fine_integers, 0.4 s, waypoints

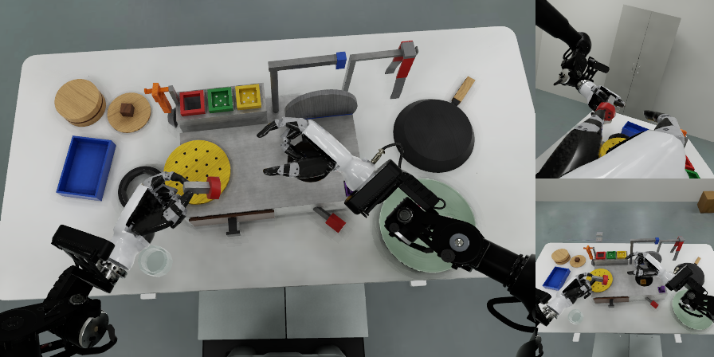R 389 11 224, -16 98 13, 96 12 26, 48, tips 0 116 195, 2 181 210, -15 120 159, -37 126 155, -58 132 150. L 347 133 199, 32 -90 31, 92 22 -33, 13, tips 6 110 200, 7 159 212, 18 115 159, 40 119 155, 62 123 151. Camera 146 -8 861, 30 2 -95, -5 -100 -4
38945,1119,22390,-8604,-13365,-13502,4775,-41,11648,19543,182,18066,21035,-1547,12049,15948,-3702,12634,15457,-5842,13222,15033,34721,13279,19883,5843,12547,-13507,1322,596,11036,19958,731,15940,21220,1824,11470,15913,4040,11931,15499,6233,12308,15106

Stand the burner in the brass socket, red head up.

38726,1224,22048,-8632,-13291,-13467,5361,-42,11659,19540,179,18053,21037,-1546,12049,15946,-3702,12634,15456,-5842,13221,15030,37477,9248,22014,2220,9753,-15127,0,596,11046,19958,731,15919,21217,1823,11470,15912,4040,11931,15498,6233,12309,15106
